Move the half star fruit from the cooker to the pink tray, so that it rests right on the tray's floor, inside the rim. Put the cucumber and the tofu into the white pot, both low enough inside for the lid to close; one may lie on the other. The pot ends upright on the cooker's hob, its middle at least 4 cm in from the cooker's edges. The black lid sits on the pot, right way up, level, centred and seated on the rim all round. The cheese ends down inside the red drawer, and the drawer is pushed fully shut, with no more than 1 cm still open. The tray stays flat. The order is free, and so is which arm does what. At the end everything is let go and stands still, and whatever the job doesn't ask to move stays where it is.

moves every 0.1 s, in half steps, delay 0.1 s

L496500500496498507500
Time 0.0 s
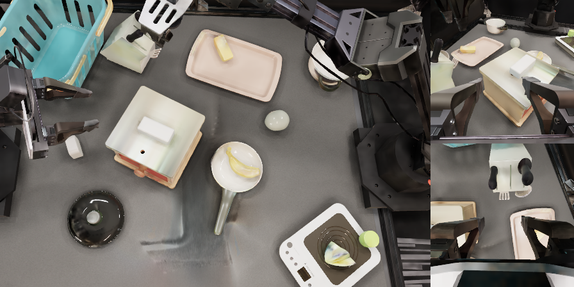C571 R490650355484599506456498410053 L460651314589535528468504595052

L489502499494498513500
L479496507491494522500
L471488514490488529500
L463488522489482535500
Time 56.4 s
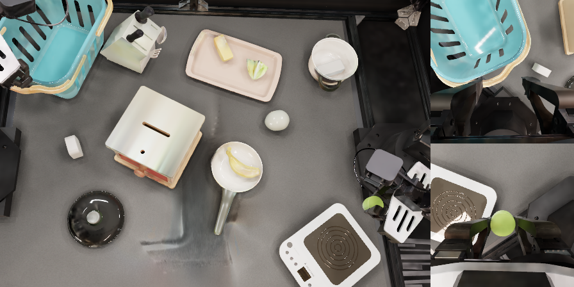C571 R595674279485598510443500418029 L424651329511599513426500567052

R495500569503514499490
R494500575503512499490
R493498586501518498490
R498500568502516496490
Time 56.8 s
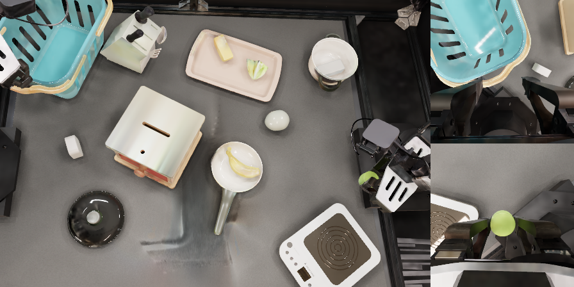C571 R594673291486598511437500422029 L424651329511599513426500567052

R498500566502516496490
R498500572504514497490
R494498584501520498490
R498500566501516498490
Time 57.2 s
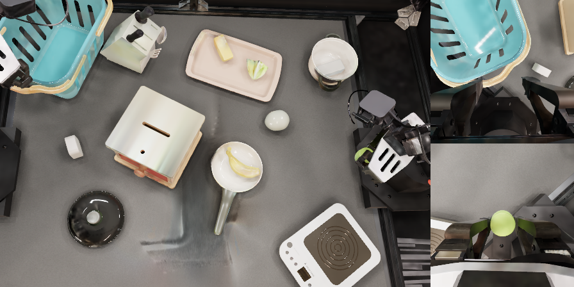C571 R594672304488598512431501427029 L424651329511599513426500567052

R497500565500516500490
R493498568500514500490
R490494582500520500490
R490494564500516500490
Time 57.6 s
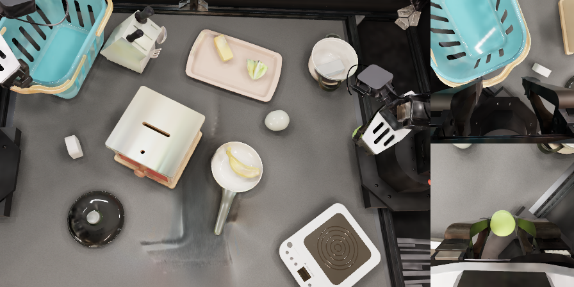C571 R594672316490599513425502434029 L424651329511599513426500567052

R485490566499516502490
R482488572499514502490
R482488587501520503490
R483488570501516503490
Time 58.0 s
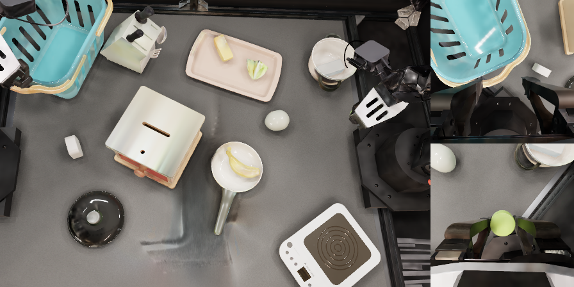C571 R593672327492599513419502441029 L424651329511599513426500567052

R485490571503514504490
R484488577503514504490
R485488589502518505490
R487488572500514504490
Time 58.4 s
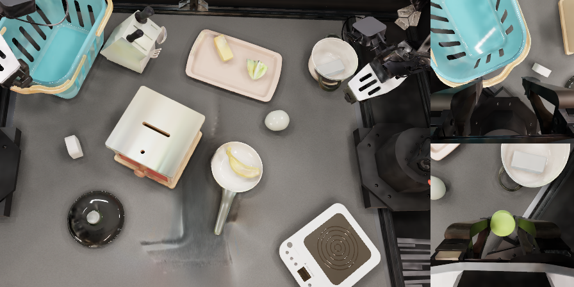C571 R592671339494599514414502448029 L424651329511599513426500567052

R486490573501514503490
R484488581503514504490
R483486592504516504490
R490490573503514504490
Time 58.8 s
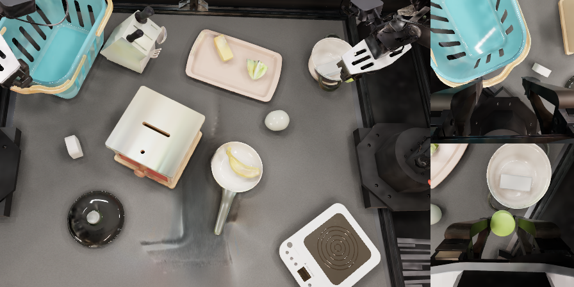C571 R591670351495599514410501456029 L424651329511599513426500567052

R489494572503512504490
R489498577503512504490
R488498579503514504490
R490498569504512502490
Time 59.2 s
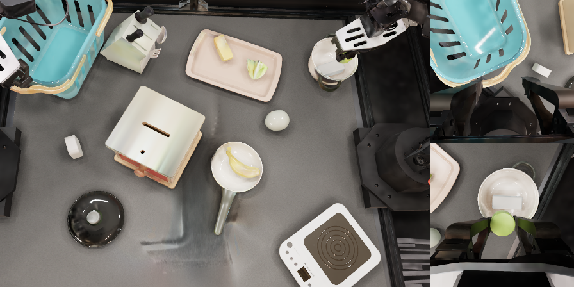C571 R589671363495599514407501463029 L424651329511599513426500567052

R490496551505508503490
R492504538505506503490
R495510529503506504490
R497514525503506504490
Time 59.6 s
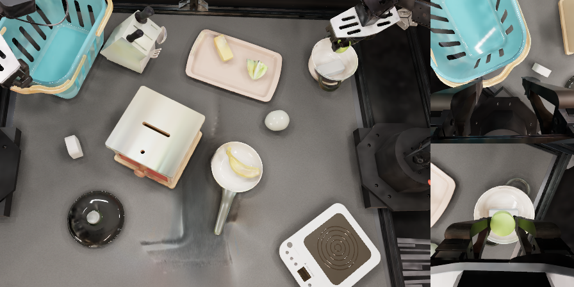C571 R588672369496599515406502466029 L424651329511599513426500567052

R497510525503506504490
R496508522504504504490
R497506521504504504490
R497506521503504504490
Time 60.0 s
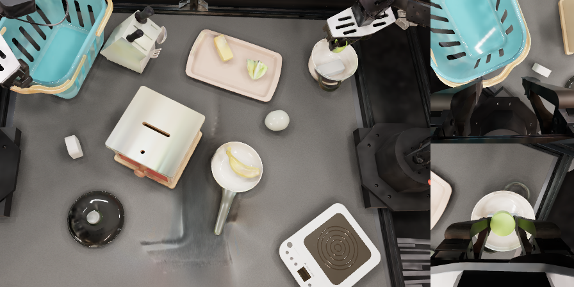C571 R588675371496599515405501467029 L424651329511599513426500567052

R496508518
R497504514
R497496514505504503490
R498492513505504503490
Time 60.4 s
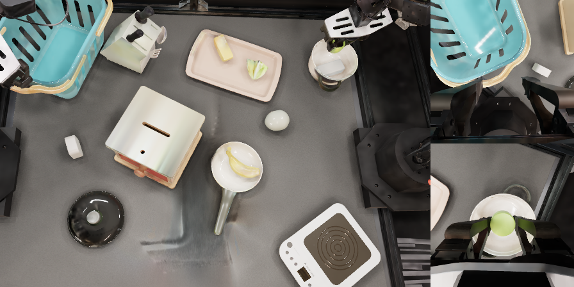C571 R588677372496599515405501468029 L424651329511599513426500567052

R497494510
R498494508
R498494508
R498494508
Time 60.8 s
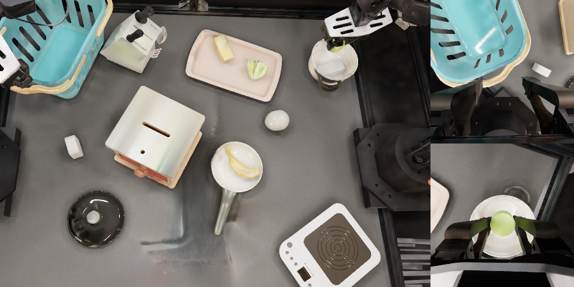C571 R588677373496599516405501469029 L424651329511599513426500567052

R499494506
R499494506
R499494506
R500496504
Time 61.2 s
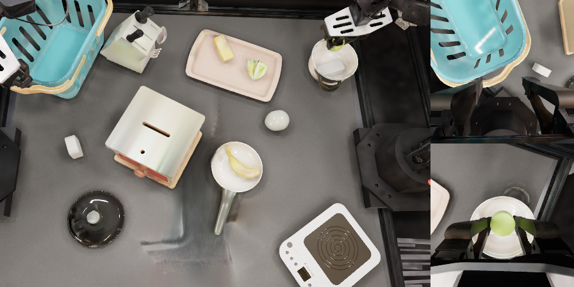C571 R588677373496599516405501469029 L424651329511599513426500567052

hold
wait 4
R500506500
R500512500
R500516500
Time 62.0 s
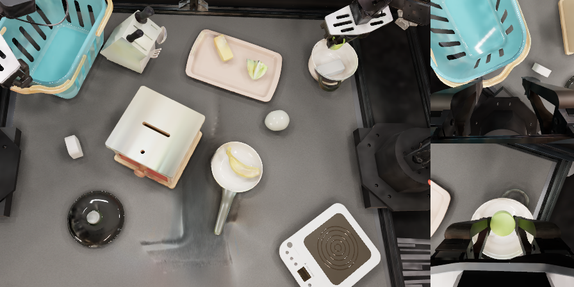C571 R588677374495598518405501470029 L424651329511599513426500567052

R503524495
R504530493
R505532489495498497490
R506534487493500496490
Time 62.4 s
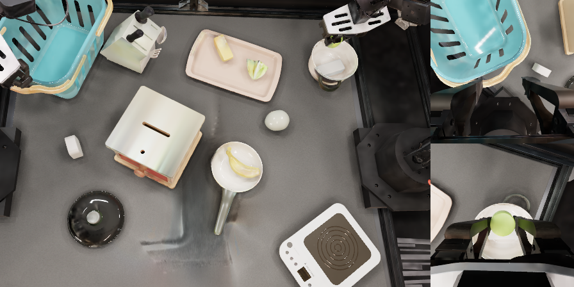C571 R587678375494598520405500470029 L424651329511599513426500567052

R507534486493498496490
R507536486493498496490
R507534486495498497490
R507534486495500497490
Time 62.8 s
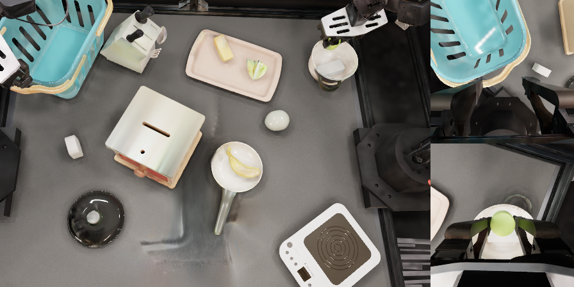C571 R587680376494598519405500470029 L424651329511599513426500567052

R507536486493498496490
R508536484494498495490
R507536486493500496490
R508536484495500497490
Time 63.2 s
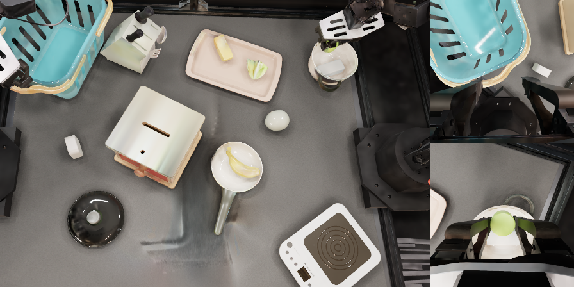C571 R587683376494598519405500470029 L424651329511599513426500567052

R508536484495500497490
R508534484495498497490
R509532487494500495490
R510532485494500495490
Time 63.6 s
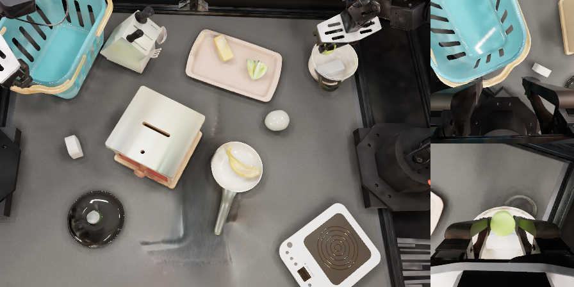C571 R587686376493598519405500469029 L424651329511599513426500567052

R508534484495498497490
R508536484495498497490
R508532484495500497490
R508526484493500496490
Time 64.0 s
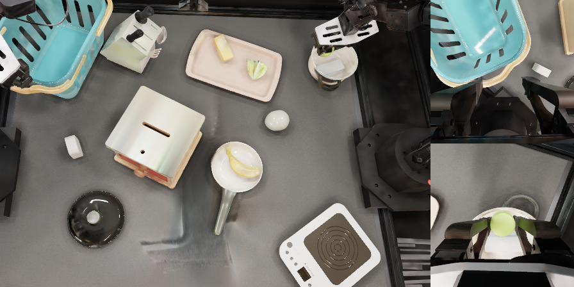C571 R587689376493598519405500470029 L424651329511599513426500567052

R508522484494498495490
R509520482496500496490
R508518484495500497490
R508518484495498497490
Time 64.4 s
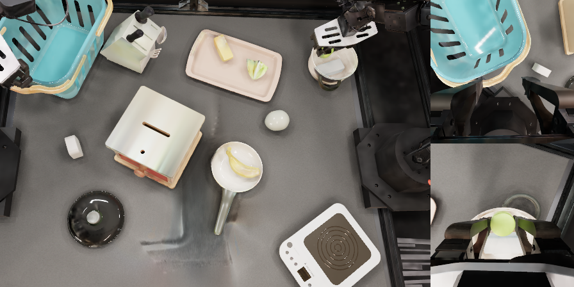C571 R587690376494598519405500470029 L424651329511599513426500567052

R509518482493498496490
R507514486
R503508490
R502504496
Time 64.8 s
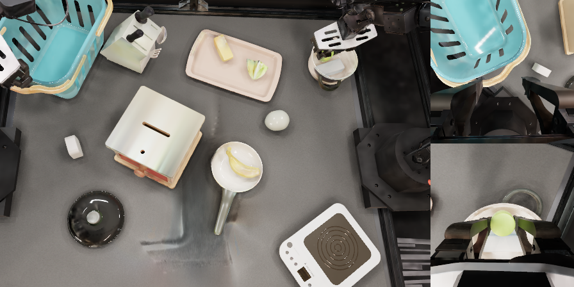C571 R588692374495598517405500470029 L424651329511599513426500567052

hold
hold
hold
hold
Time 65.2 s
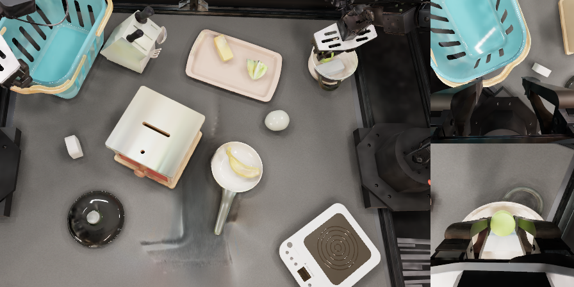C571 R588692374495598517405500469029 L424651329511599513426500567052

R501500498500500500514
R500500500500500500511
R500500500500500500506
hold
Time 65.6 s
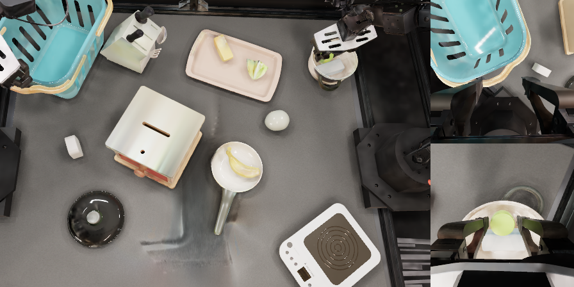C571 R588692374495599516405500469039 L424651329511599513426500567052

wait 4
R502476501
R502450501
R518410504502496505500
R535382511504494511500
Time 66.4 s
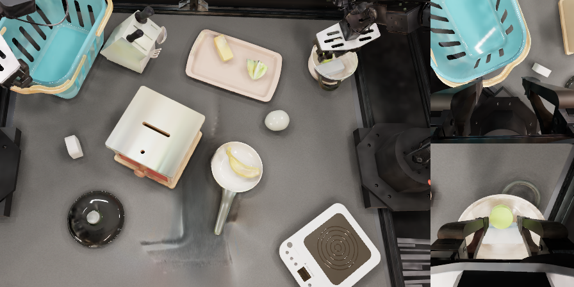C571 R589688372496599514405501468039 L424651329511599513426500567052

R545414513503496513500
R539454511503496513500
R530484508501496512500
R524492505500498509500
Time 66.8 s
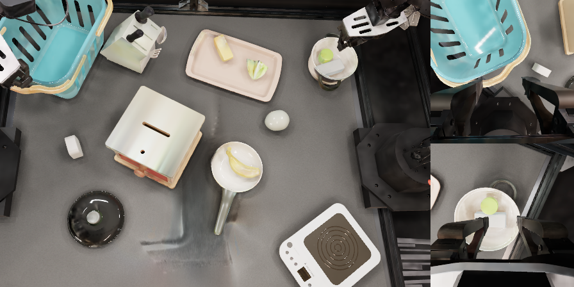C571 R596677373489599513407495463039 L424651329511599513426500567052

R520496501499498506500
R517496502
R515498501500498504500
R518498500
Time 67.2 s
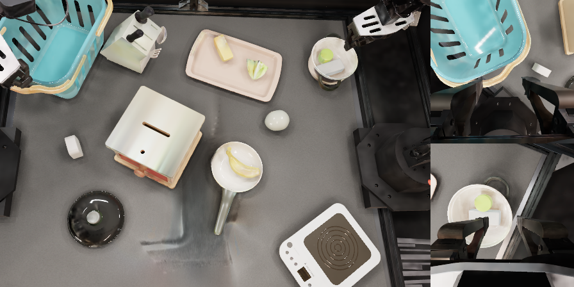C571 R600677373486598512408491461039 L424651329511599513426500567052

R517498502500500504500
R513498500
R505496498
R502494501
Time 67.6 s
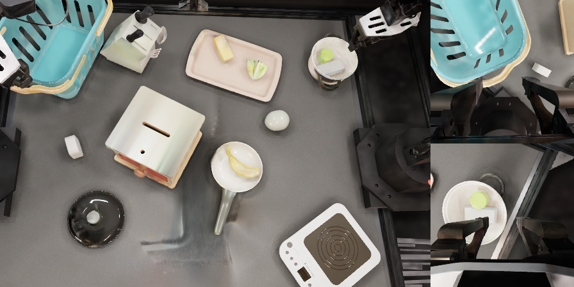C571 R602677373484598511409489460039 L424651329511599513426500567052

R499494502
R499494502
R501496503
hold
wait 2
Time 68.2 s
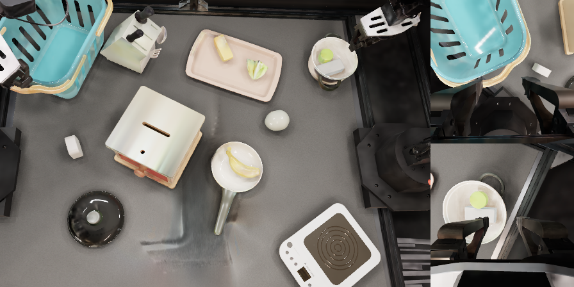C571 R602677373483598511409489460039 L424651329511599513426500567052

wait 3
R500510500499498502492
R501518503499498502492
R501528503499500502494
R500532500
R501530498
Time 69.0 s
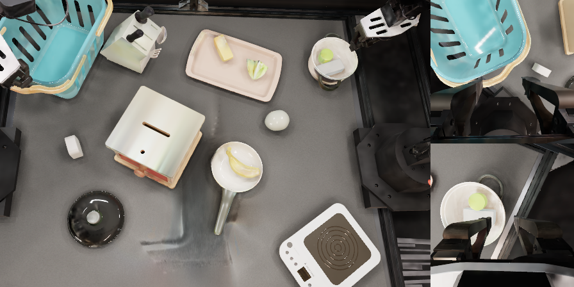C571 R602679374482598512409488459031 L424651329511599513426500567052

R501522498
R501522498
R501522498
R499524497
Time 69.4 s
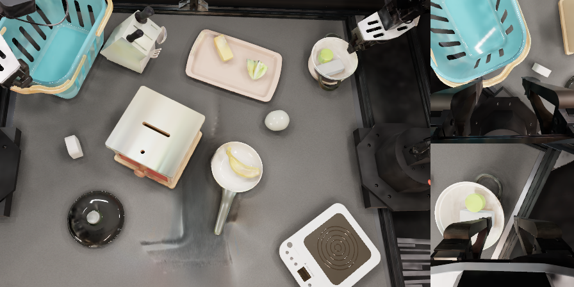C571 R602682374482598513409488459031 L424651329511599513426500567052

R500524496
R499520497
R500516496
R500510496
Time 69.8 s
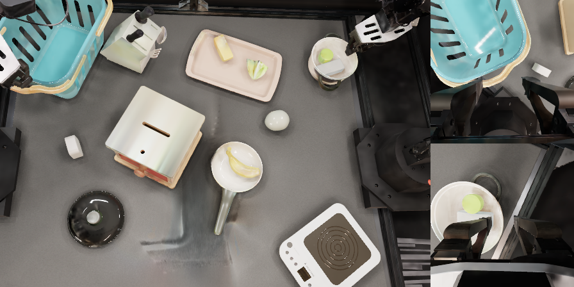C571 R602684374482598513409488460031 L424651329511599513426500567052

R500508496
R500508496
R500508496
R500508496
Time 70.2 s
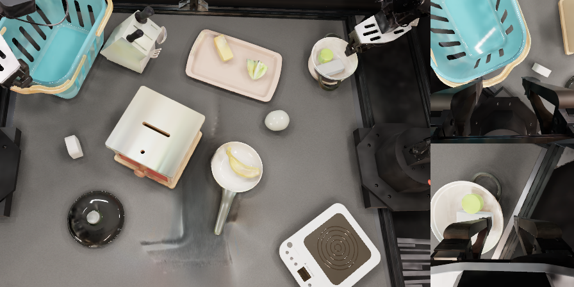C571 R602685374482598512409488460031 L424651329511599513426500567052

R501506498
R500502500
hold
hold
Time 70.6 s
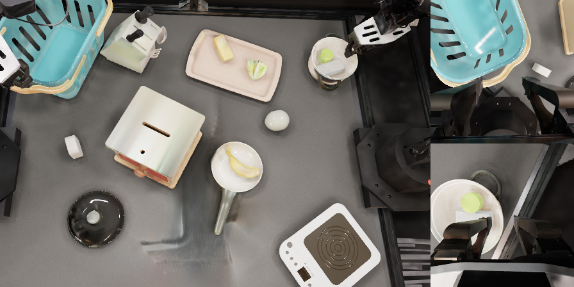C571 R602685373482598511409488460031 L424651329511599513426500567052

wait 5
R500500500500500500469
R500500500500500500469
R500500500500500500484
hold
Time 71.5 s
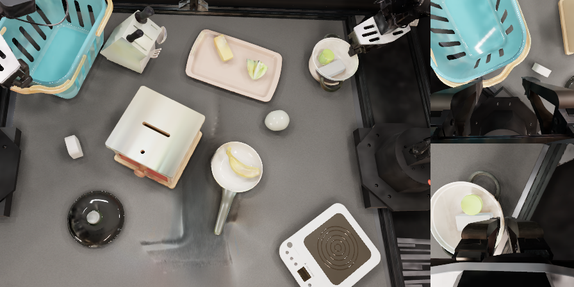C571 R602685373482598511409488460005 L424651329511599513426500567052

hold
hold
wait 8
R500476500
R499456497
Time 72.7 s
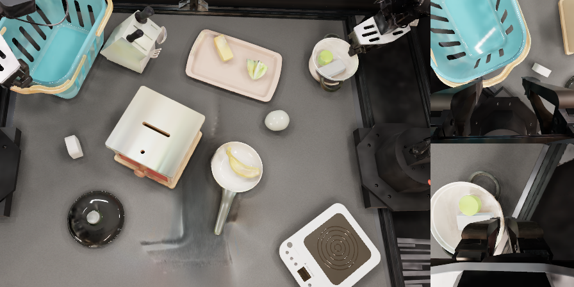C571 R602685373482598511409488460004 L424651329511599513426500567052

R486426473500496500496
R476406454502494501496
R463424439504490502496
R460454431504488502496
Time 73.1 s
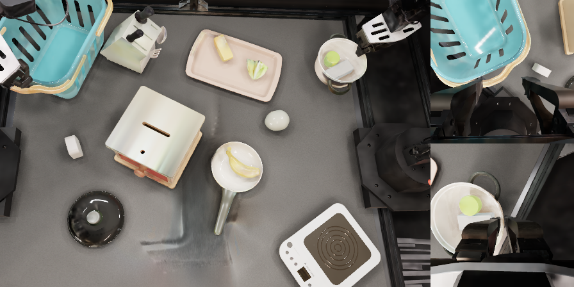C571 R601675367483598509410488457004 L424651329511599513426500567052

R462476423502490501496
R474486445499492502496
R474492445497492501496
R474496436497492501496
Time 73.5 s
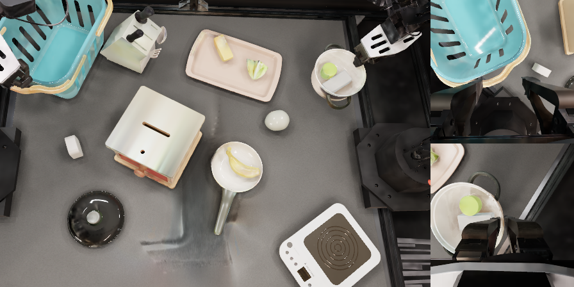C571 R596670356482598510413489451004 L424651329511599513426500567052

R466498421497488501496
R473498442499492502496
R473498442497492501496
R474498436498492499497
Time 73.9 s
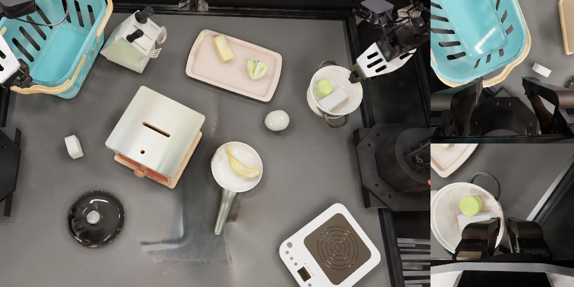C571 R592670345481598508416489447004 L424651329511599513426500567052

R467498421498488499496
R477498442500490500497
R482500442498492499496
R484500434498492499497
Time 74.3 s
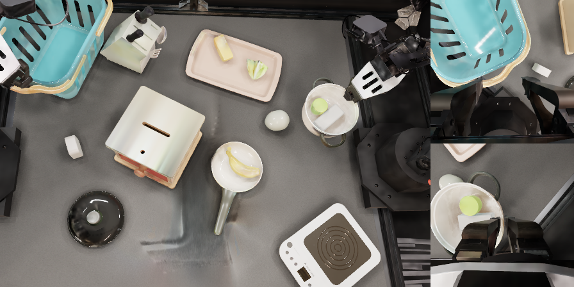C571 R588669335481598508419489442004 L424651329511599513426500567052

R481500417498488499497
R485500439498490499497
R493500438498490499497
R496500431498492499497
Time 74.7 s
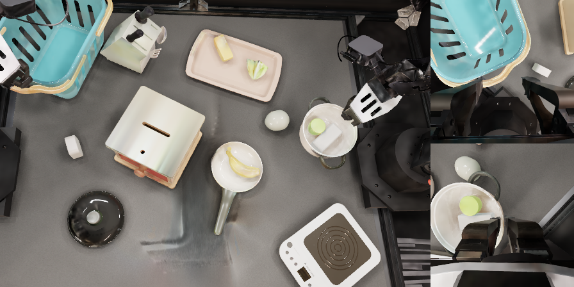C571 R585669323481598507422489438004 L424651329511599513426500567052

R495500415498486499497
R497500438498488499497
R504500442499490497497
R510500436499494497497
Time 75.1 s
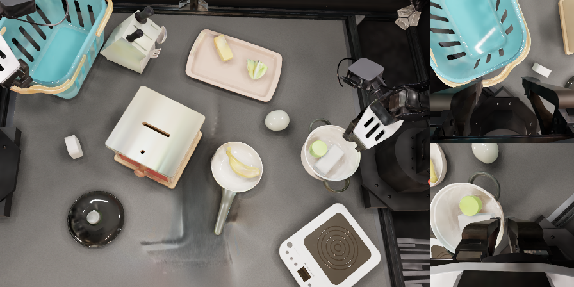C571 R584668312480598505426488434004 L424651329511599513426500567052

R510500418499486497497
R508500439499488497497
R510500443501490498497
R511502436501492498497
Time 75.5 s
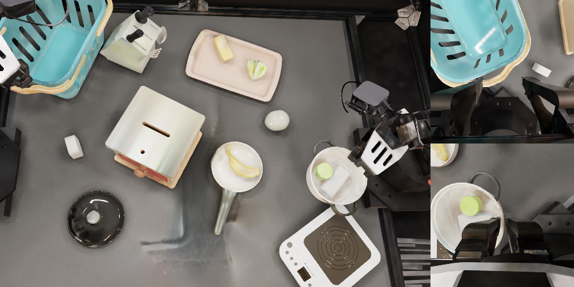C571 R585668300479598504429488430004 L424651329511599513426500567052

R514500418501486498497
R510500443502488496497
R508498444504490497497
R506494434500494500497
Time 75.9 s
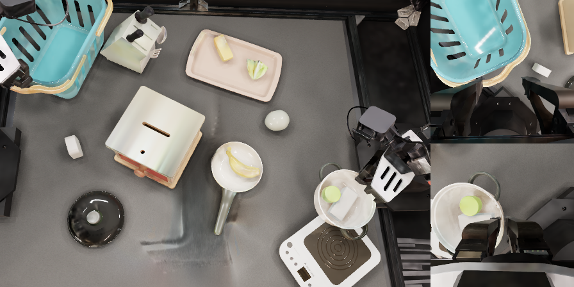C571 R588669289480598503434489426004 L424651329511599513426500567052

R509492415500486500497
R502490434499488502497
R501494440501492503497
R500496437499494502497
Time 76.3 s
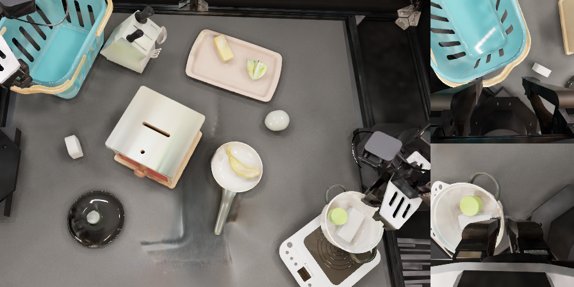C571 R590669279480598502438489422004 L424651329511599513426500567052

R504496433499492502497
R501494453
R497502465499496502497
R495508471
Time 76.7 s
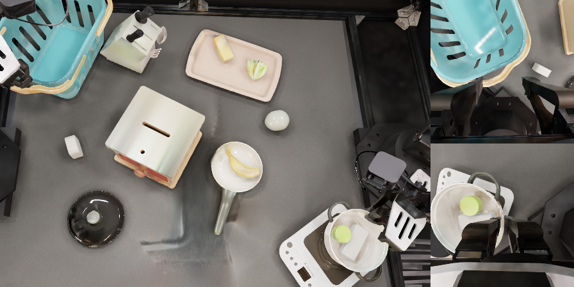C571 R591670271480598502441489420004 L424651329511599513426500567052

R496506476
R497510483
R496514489
R499518493
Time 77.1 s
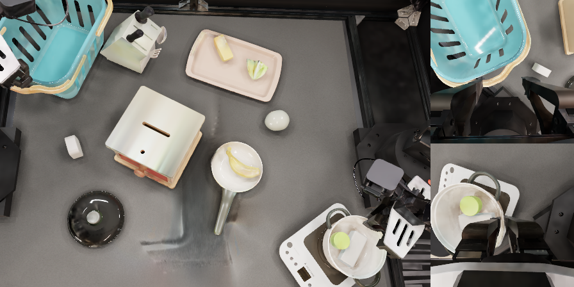C571 R591671268479598501441488420004 L424651329511599513426500567052

R502514496
R501514498
R502518501
R502520501
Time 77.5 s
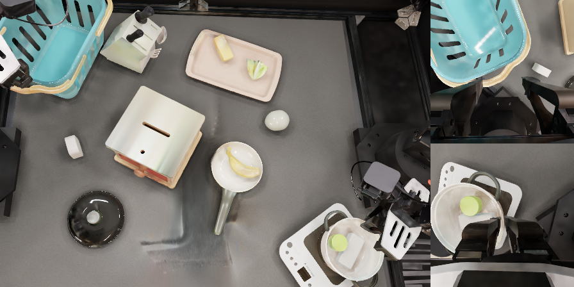C571 R590673267479598500442487420004 L424651329511599513426500567052

R503518499
R502514501
R500508500
R502506501
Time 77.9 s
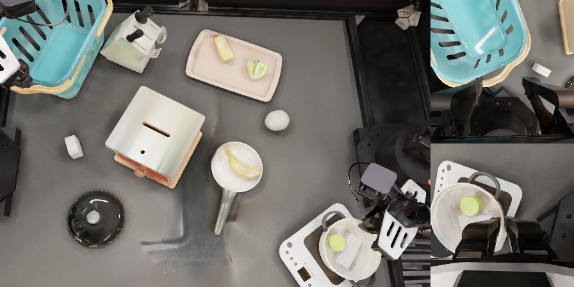C571 R590676267479598500442487420004 L424651329511599513426500567052

R502504501
R502504501
R502504501
hold
